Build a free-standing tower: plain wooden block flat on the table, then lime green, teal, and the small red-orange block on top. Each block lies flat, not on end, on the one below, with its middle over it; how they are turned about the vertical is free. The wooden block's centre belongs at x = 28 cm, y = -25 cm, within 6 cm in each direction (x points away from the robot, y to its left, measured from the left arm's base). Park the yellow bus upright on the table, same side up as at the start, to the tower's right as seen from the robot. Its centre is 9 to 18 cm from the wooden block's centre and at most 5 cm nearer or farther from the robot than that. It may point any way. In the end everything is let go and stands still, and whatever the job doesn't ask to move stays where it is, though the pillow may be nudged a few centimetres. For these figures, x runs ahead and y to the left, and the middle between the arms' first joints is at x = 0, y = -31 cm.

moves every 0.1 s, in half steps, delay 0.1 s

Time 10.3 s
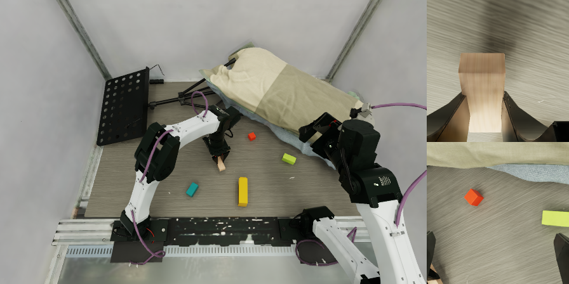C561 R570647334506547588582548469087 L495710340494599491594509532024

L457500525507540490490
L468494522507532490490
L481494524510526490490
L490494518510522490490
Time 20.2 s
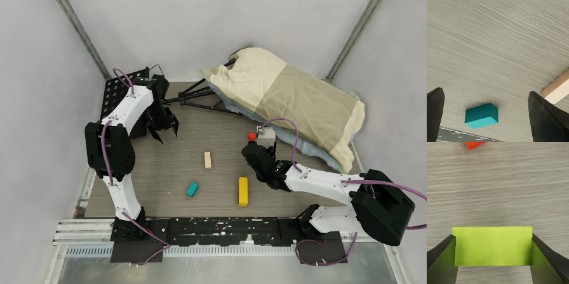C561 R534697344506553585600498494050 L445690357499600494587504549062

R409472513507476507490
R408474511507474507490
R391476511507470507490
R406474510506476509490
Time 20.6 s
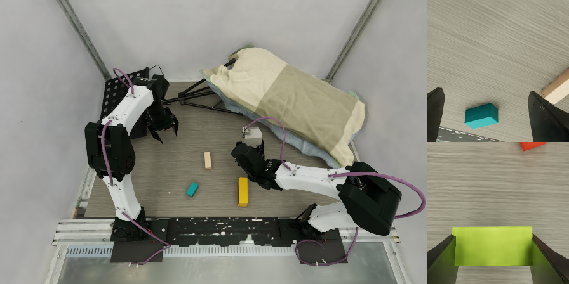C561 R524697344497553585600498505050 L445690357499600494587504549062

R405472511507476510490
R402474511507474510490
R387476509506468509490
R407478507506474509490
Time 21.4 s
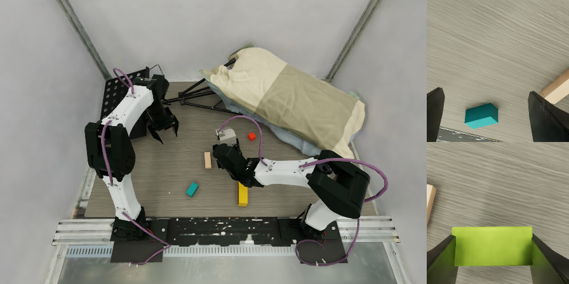C561 R500700345475554581595498531050 L445690357499600494587504549062

R429474504505482511490
R438476507505484511490
R442478506505486511490
R443482505507486510490
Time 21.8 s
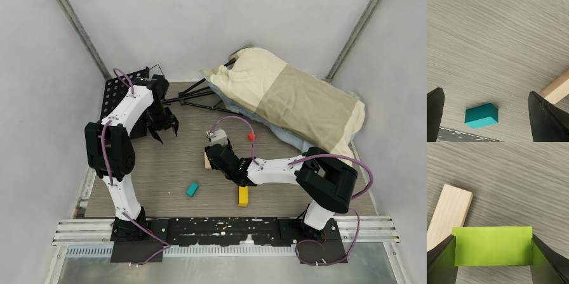C561 R493701345469554578592498538050 L445690357499600494587504549062

R446484505506486509490
R449480505506488509490
R450476506505488511490
R450474506505490511490
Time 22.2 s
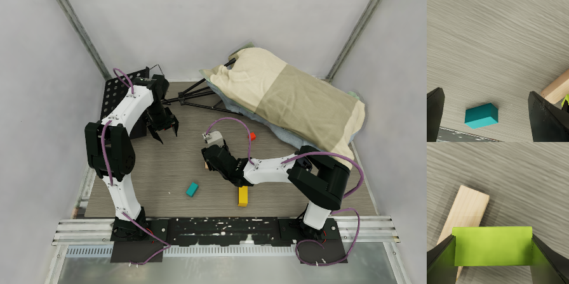C561 R489704344465555576590498543050 L445690357499600494587504549062

R452476505505490511490
R455476505505490511490
R460474505505492511490
R466470505507494510490
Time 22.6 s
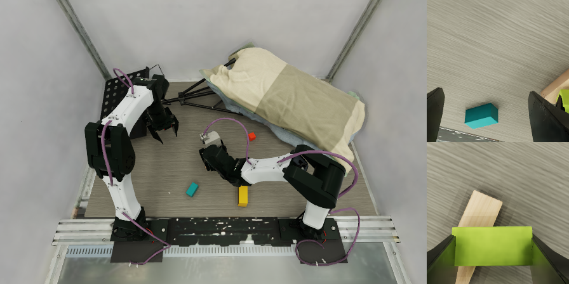C561 R487705345462555575589499546050 L445690357499600494587504549062

R469468505507496510490
R470470504506496509490
R472470505506498509490
R474474505506498509490
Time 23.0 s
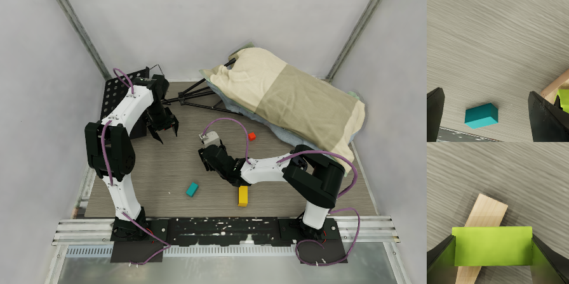C561 R485704345460553575588499547050 L445690357499600494587504549062

R484482504503498506490
R496494501
hold
hold
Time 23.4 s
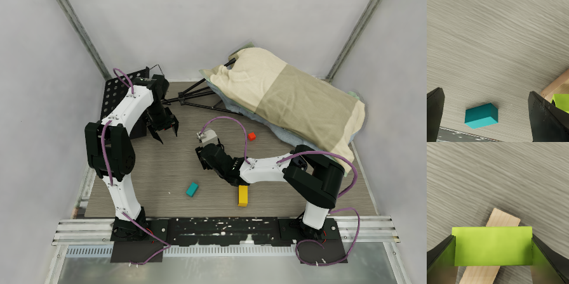C561 R482701345458551575588501548050 L445690357499600494587504549062

hold
R501506496
R500510492
R500514489
R500516489
R504522493
R509526494
R510528496
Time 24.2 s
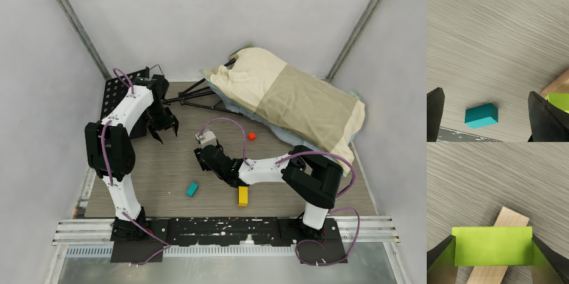C561 R481702344456550575587502550050 L445690357499600494587504549062

R513526496
R514524495
R516522493
R516520493
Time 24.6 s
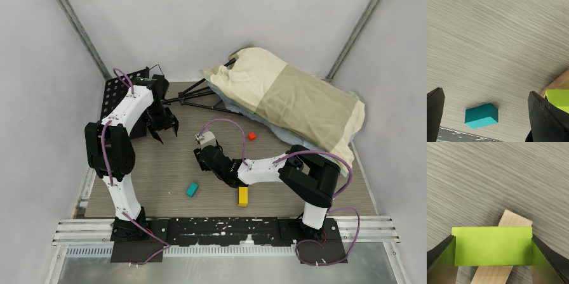C561 R480703344456550575587502550050 L445690357499600494587504549062

R517522492
R519524493
R516520493
R511514497
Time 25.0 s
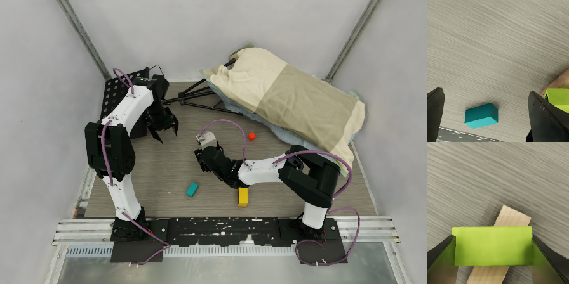C561 R481704344457550575587501550050 L445690357499600494587504549062

R506504500
hold
hold
hold
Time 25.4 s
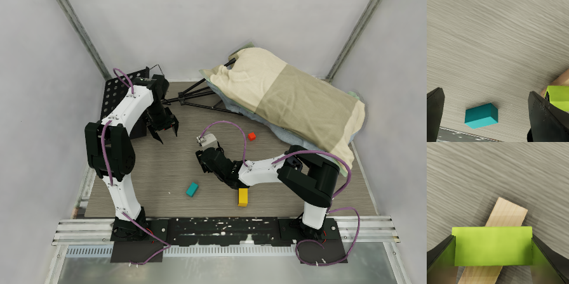C561 R482706343458551575587501549050 L445690357499600494587504549062

hold
hold
R500498500501500501538 L476486504500492500500
R500498500501500501538 L452472508500484500500
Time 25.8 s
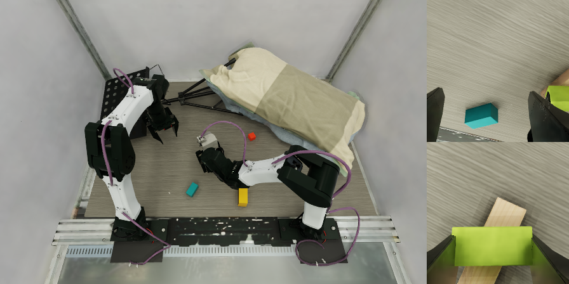C561 R482706344458551575587501548053 L445690357499600495587503549062

R499496499500500500531 L426458513500476500500
R499496499 L416450508497472500500
R499496499 L441464496494480500500
R499466499 L471482487492492500500
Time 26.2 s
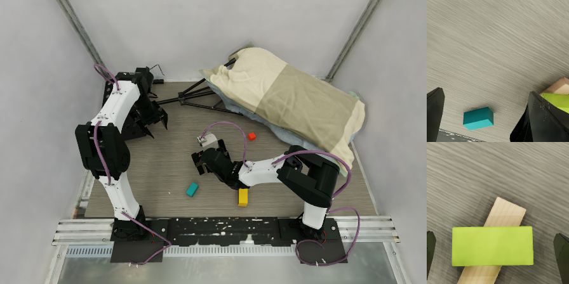C561 R482706343458551575588501548087 L434684362500600499580500560062

R499438499 L493500479489498500500
R493410487490490490500 L503504480490502501500
R481382480483480486500 L503504486492502500500
R470392454475472480500 L504504487493502501500
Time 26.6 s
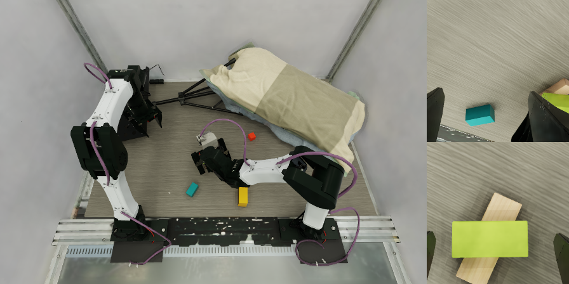C561 R482701343459554574587500549087 L431682361500600498578501563062

R473430426469466471500 L503504489494502500500
R482488398461462460500 L503504492
R486520385458460454500 L504504493
R497526414467470463500 L503504494
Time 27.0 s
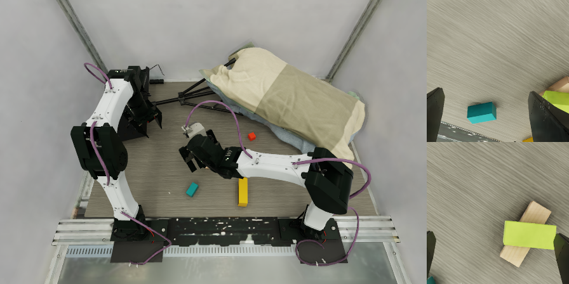C561 R474686336454563563580500560087 L431682360500600496578502563062

R497540419468472464500 L501504496
R499548418467472463500 L500504497
R494532433474476473500 L499504499
R488530433475474474500 L499504499
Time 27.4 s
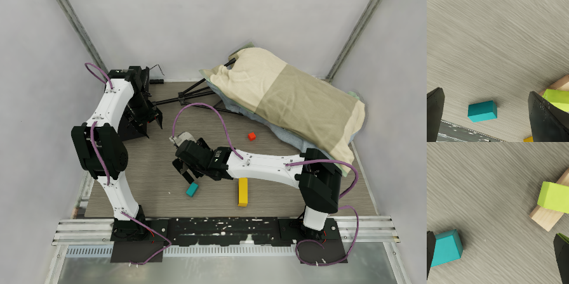C561 R472691325457577548572497569087 L431682360500600496578503562062

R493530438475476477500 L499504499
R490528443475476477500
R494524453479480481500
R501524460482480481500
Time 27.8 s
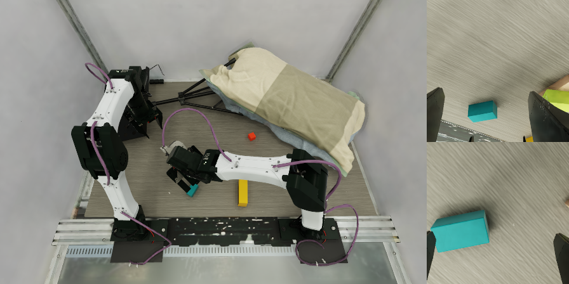C561 R469695317461584537566498575087 L431682360500600495578503562062

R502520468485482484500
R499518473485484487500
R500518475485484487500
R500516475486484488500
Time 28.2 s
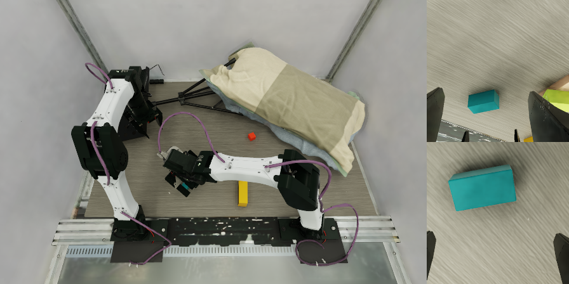C561 R468699314464588530562498579087 L431682360500600495578503562062

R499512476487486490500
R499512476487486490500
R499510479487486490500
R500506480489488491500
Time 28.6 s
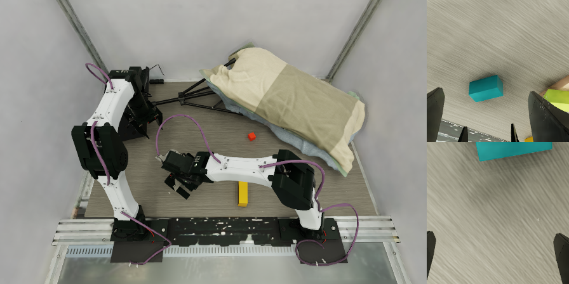C561 R468702312466590526559499581087 L431683360500600495578503562062

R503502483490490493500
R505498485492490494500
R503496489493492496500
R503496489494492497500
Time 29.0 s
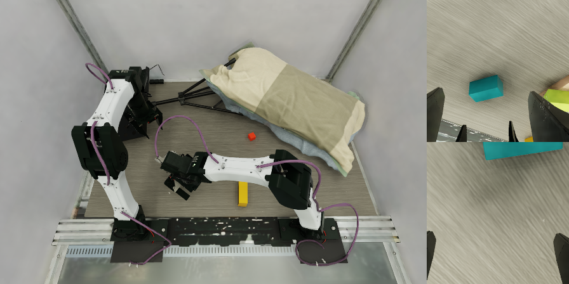C561 R468703311467591524558499582087 L431683360500600495578503562062

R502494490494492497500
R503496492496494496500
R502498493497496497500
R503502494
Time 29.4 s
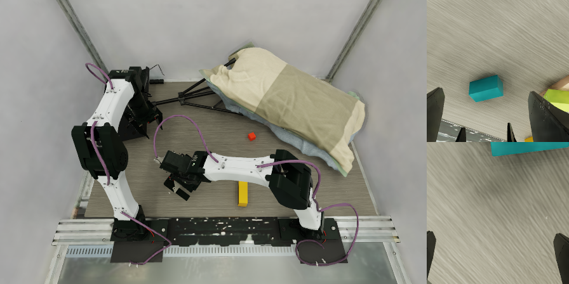C561 R467702311467592521556500583087 L431683360500600495578503562062

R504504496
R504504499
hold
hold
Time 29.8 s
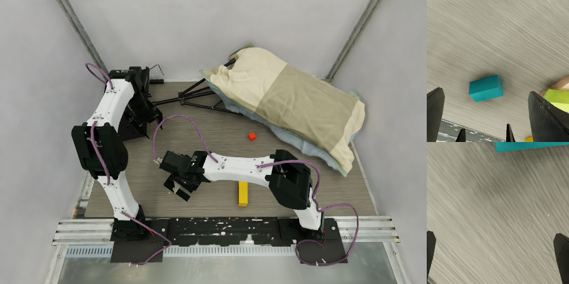C561 R468702310468592520555501584087 L431683360500600495578503562062

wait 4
R488500517500498500500
R474498533500494500500
R461494549500492500500
R458486554501490501500
R468482553500492500500
R478484541500492500500
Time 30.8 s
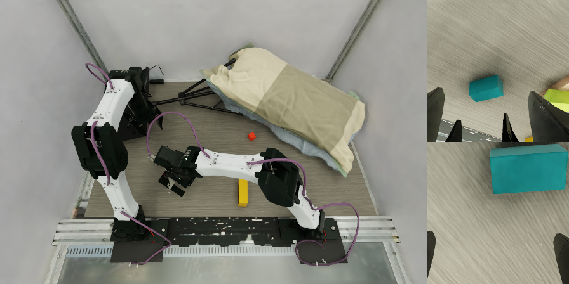C561 R462703315467592520552500586087 L431683360500600495578503562062

R482490531499492499500
R490496524499494499500
R491496522499494499500
R491496522
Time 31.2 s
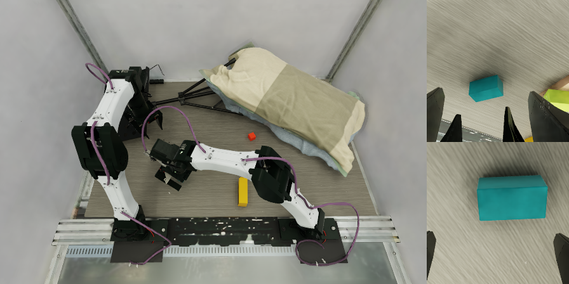C561 R458703320467593519549499587087 L431683360500600495578503562062

R490492524
R488492522499496501500
R490492521
R494492517
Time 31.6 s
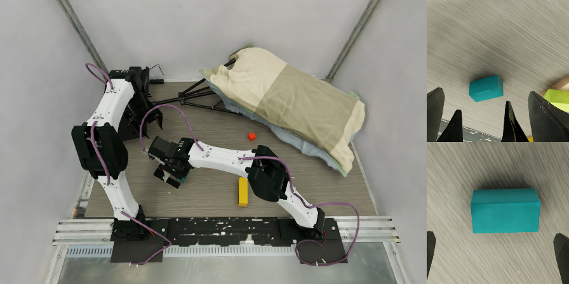C561 R457703322467593518547499588087 L431683360500600495578503562062

R498492513
R500490508
R498490510
R498490510
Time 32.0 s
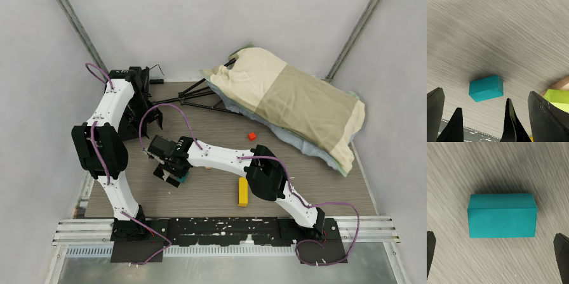C561 R456704322468593518546499589087 L431683360500600495578503562062

R498490510
R498492510
R500494506
R499496501
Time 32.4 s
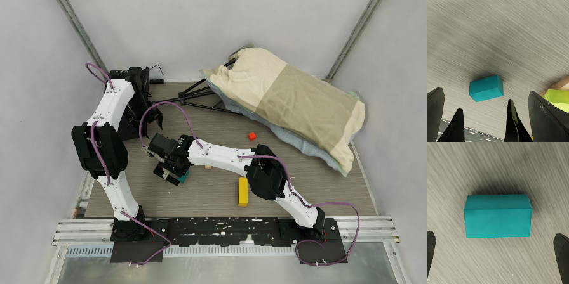C561 R456703324467593518547500588087 L431683360500600495578503562062

hold
hold
hold
R499524501
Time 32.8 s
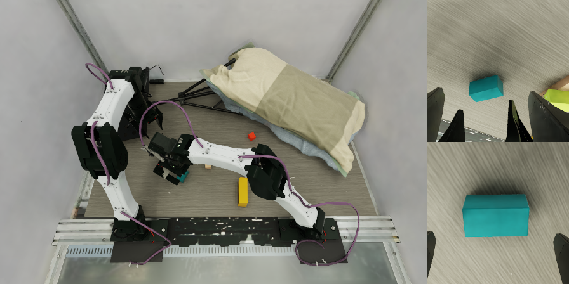C561 R456702324467593517547500588087 L431683360500600495578503562062

R500544503
R500560503
R500570503
R499554504501500501493
R496532504501500504493
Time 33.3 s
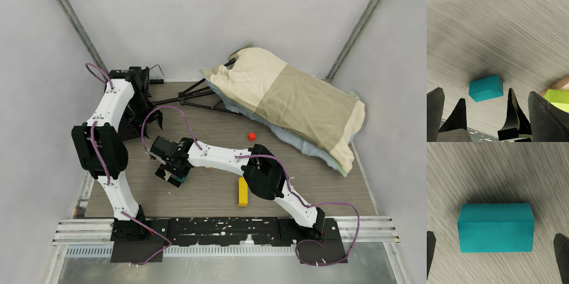C561 R457709324468593517546500589086 L431683360500600495578503562062

R494512506501500504487
R494504506501500504492
R499502504501500504486
R499502504501500504491
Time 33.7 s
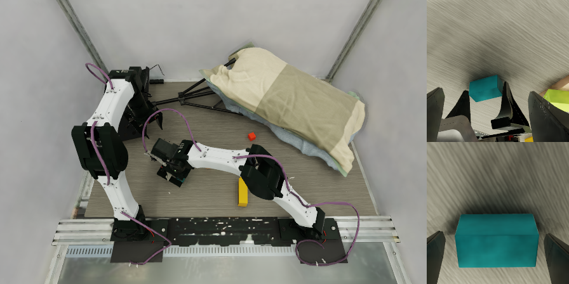C561 R457711324468593517546500589073 L431683360500600495578503562062

R500502503501500501468
R503500503501500501473
R501500501501500501481
R501500501501502501490
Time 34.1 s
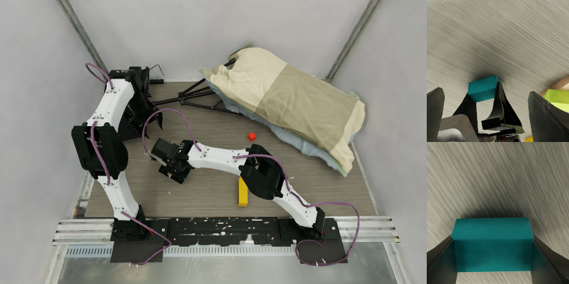C561 R456712324467593517546500589050 L431683360500600495578503562062

R501500501500502500490
R501500501500502500490
R503474503
R503448503
R511416509500514500490
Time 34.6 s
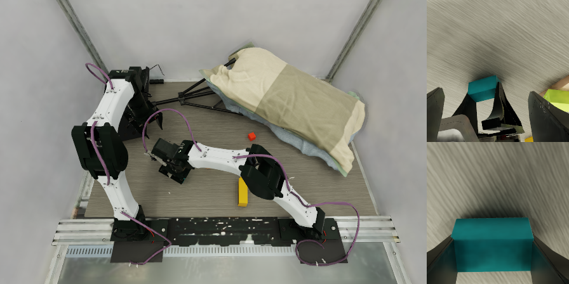C561 R456712324467593517546500589050 L431683360500600495578503562062

R517382514501528501490
R536372526500540503490
R559372538501548501490
R580392548503550500490
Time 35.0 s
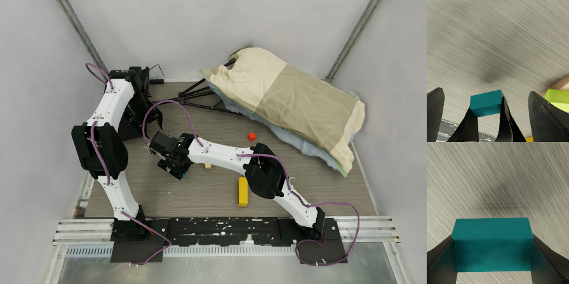C561 R457704326468593518552501586050 L431683360500600495578503562062

R588412557504552501490
R573436544504542501490
R573464535501538499490
R562482529501534499490
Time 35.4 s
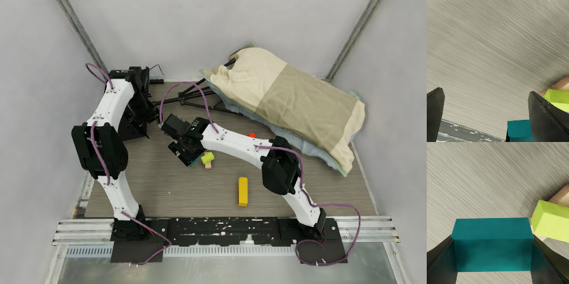C561 R469693335473593526571502570050 L431683360500600495578503562062

R556490526501530499490
R545484529504528501490
R528478526507524504490
R517478520508520506490
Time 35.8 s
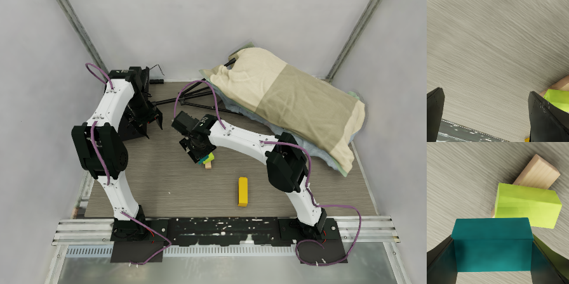C561 R478696339480594526580500561050 L431683360500600495578503562062

R512482516508518506490
R510484516508516506490
R510482516508516506490
R508480517508516506490
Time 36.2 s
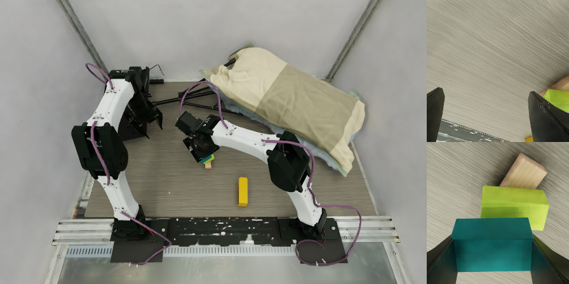C561 R480699340481594528583500556050 L431683360500600495578503562062

R508478517508516506490
R507476516508514506490
R505472514510512504490
R503468511510508504490
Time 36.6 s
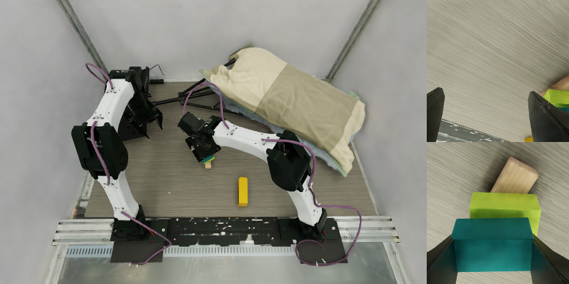C561 R482701341482594529586500552050 L431683360500600495578503562062

R501466510508506503490
R500466508507506504490
R500466508507506504490
R500468506507506504490
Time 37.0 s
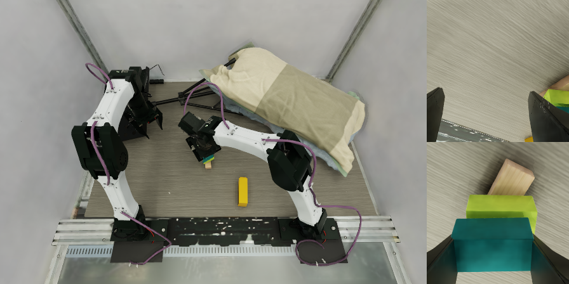C561 R482701342482594530586500551050 L431683360500600495578503562062

R500474506506504503490
R500486503
hold
R499504499
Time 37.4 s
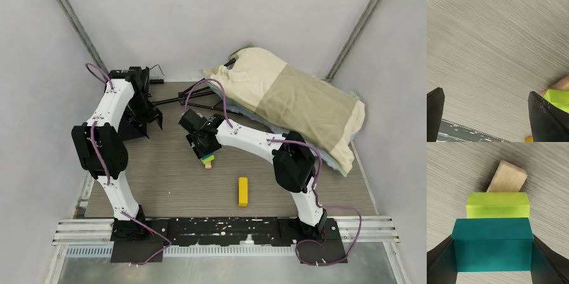C561 R482696343481592534587500549050 L431683360500600495578503562062

R499504499
R499504499
R499504499
R499506499
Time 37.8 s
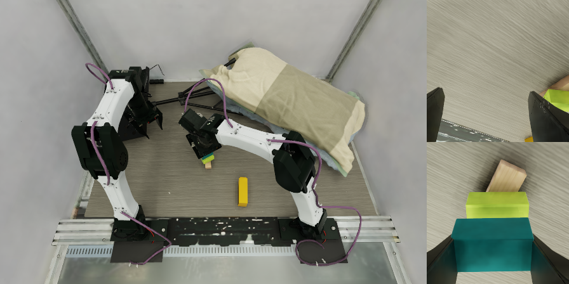C561 R482696343481592534588500548050 L431683360500600495578503562062

R499506499
R499508499
R499508499
R500510497
